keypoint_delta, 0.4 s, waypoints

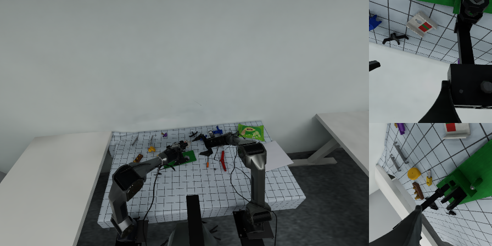R 65 855 538, -80 59 12, 45 71 -54, 100. L -76 800 509, -9 75 65, -94 15 -31, 56. Camera 984, -2 75 66, 100 3 0

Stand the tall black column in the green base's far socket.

R500500500500499500500500500 L513502499528491514454510485
